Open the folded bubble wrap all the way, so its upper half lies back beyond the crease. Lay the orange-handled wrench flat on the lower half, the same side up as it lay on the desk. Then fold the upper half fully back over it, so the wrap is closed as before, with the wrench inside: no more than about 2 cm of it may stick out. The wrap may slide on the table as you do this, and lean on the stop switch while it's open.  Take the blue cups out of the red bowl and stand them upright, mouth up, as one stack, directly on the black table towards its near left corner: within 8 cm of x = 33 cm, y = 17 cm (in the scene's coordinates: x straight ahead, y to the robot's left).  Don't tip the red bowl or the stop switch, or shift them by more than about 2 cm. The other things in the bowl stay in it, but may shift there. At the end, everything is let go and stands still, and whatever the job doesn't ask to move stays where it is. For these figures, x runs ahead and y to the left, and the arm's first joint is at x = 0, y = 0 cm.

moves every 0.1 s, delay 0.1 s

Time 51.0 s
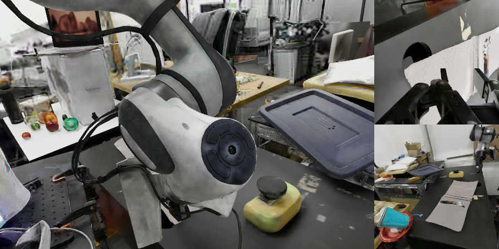C526 R477594357466568565474427563039e424461344

R522516478513502500500
R520519487511501499500
R518521495509500498500
R516522499508500498500
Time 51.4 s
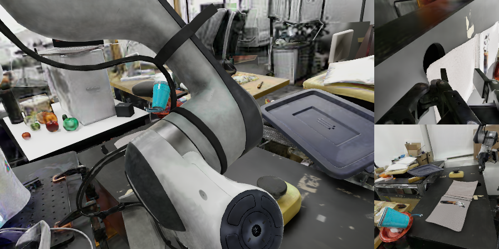C526 R479598348466561571478421558039e429469337

R514520500508500498500
R512517501507500498500
R511515502507500497500
R511513503506501497500
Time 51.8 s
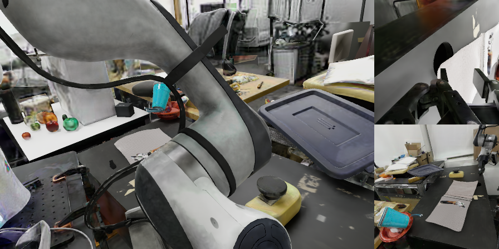C526 R480604347465560572479420556039e432474335

R510512504506501497500
R510513505506501497500
R510514505505500496500
R511512504505500496500
